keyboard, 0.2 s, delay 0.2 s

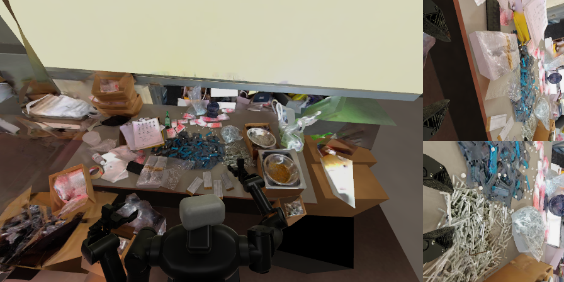R 202 1226 763, -18 57 80, 98 0 21, 58. L -466 1097 376, 32 57 76, 92 0 -39, 92. Camera 1261, 2 77 64, 100 -2 0

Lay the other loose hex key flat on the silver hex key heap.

R> d4 f1 w28 k1 e4 x12
